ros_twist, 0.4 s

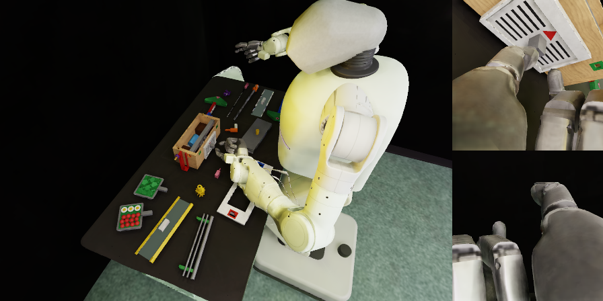R 501 -461 269, 92 38 -5, -20 59 78, 48, tips -36 -68 203, -33 -124 202, -15 -76 100, 4 -80 92, 22 -87 79. L 417 36 64, 98 -15 -15, -13 -99 10, 22, tips -32 89 193, -31 117 192, -12 79 98, 5 80 91, 24 86 80. Camera 148 690 863, 22 -61 -76, -94 -34 0

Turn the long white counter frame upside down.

right_twist: {linear: {x: 0.000, y: 0.000, z: 0.000}, angular: {x: 0.00, y: 0.00, z: 0.00}}
right_gripper: {position: 0.048}
right_thumb: {thumb_x: 0.000, thumb_y: 0.000, thumb_z: 0.000}
right_index: {index_x: 0.000, index_y: 0.000, index_z: 0.000}
right_middle: {middle_x: 0.000, middle_y: 0.000, middle_z: 0.000}
right_ring: {ring_x: 0.000, ring_y: 0.000, ring_z: 0.000}
right_little: {little_x: 0.000, little_y: 0.000, little_z: 0.000}
left_twist: {linear: {x: -0.023, y: 0.005, z: 0.104}, angular: {x: 0.00, y: 0.00, z: 0.00}}
left_gripper: {position: 0.024}
left_thumb: {thumb_x: 0.000, thumb_y: 0.000, thumb_z: 0.000}
left_index: {index_x: 0.000, index_y: 0.000, index_z: 0.000}
left_middle: {middle_x: 0.000, middle_y: 0.000, middle_z: 0.000}
left_ring: {ring_x: 0.000, ring_y: 0.000, ring_z: 0.000}
left_little: {little_x: 0.000, little_y: 0.000, little_z: 0.000}
